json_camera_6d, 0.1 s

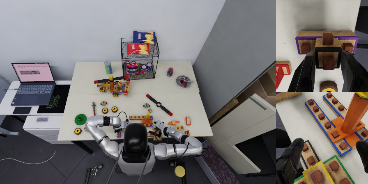R 114 265 1111, -73 -4 69, 48 -74 47, 70. L -146 284 1127, -1 53 85, 3 85 -53, 31. Camera 1169, 2 -53 -85
{"right": {"position": [0.114, 0.265, 1.111], "rotation": [-0.487, -0.672, -0.558, 0.484, -0.740, 0.468], "gripper": 0.070}, "left": {"position": [-0.146, 0.284, 1.127], "rotation": [1.000, -0.015, 0.027, 0.027, 0.846, -0.533], "gripper": 0.031}}

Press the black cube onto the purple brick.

{"right": {"position": [0.114, 0.265, 1.111], "rotation": [-0.487, -0.672, -0.558, 0.484, -0.739, 0.468], "gripper": 0.070}, "left": {"position": [-0.145, 0.268, 1.103], "rotation": [0.999, 0.046, -0.004, -0.041, 0.847, -0.530], "gripper": 0.000}}
